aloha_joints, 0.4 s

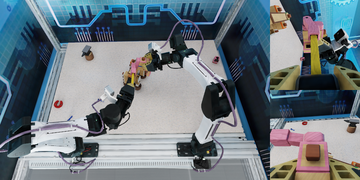R joints 16 103 87 -30 -65 -40, 369 -37 263, 1 95 -30, 100 -3 -7, 31. L joints -74 63 34 25 -50 -83, 218 28 274, 92 -39 -5, -2 -18 98, 46. Camera -165 -2 933, 49 1 -87, -1 -100 -2
[-1.286, 1.107, 0.598, 0.428, -0.865, -1.450, 0.50, 0.284, 1.798, 1.518, -0.526, -1.134, -0.704, 0.33]

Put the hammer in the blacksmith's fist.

[-1.229, 1.140, 0.612, 0.452, -0.807, -1.441, 0.35, 0.284, 1.798, 1.518, -0.526, -1.134, -0.704, 0.19]
